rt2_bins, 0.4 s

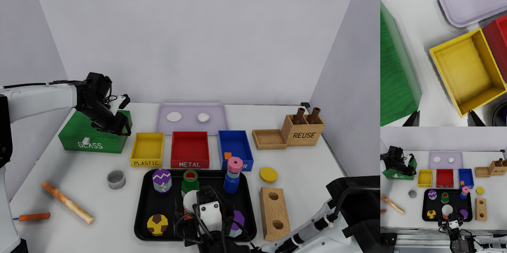R 143 -11 178, 96 27 -1, -27 96 1, 87. L 436 242 122, 36 -31 -88, -40 -90 16, 49. Camera -169 5 677, 75 0 -66, 1 -100 1

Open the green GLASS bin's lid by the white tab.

0 129 130 123 122 128 131 17 124 202 127 155 145 176 120
